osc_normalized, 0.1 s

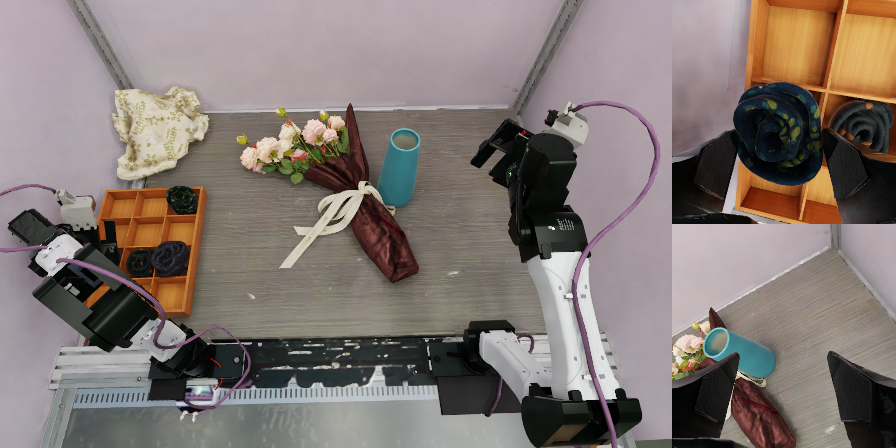R 309 -325 342, 93 -22 -28, -31 -90 -32, 86. L 233 561 81, 58 23 -78, 18 -97 -15, 76. Camera -184 -7 953, 49 0 -87, -1 -100 -1

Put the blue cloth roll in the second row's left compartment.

[0.000, 0.000, 0.000, 0.000, 0.000, 0.000, -1.00, 0.000, 0.000, -0.006, 0.000, 0.000, 0.000, 0.17]
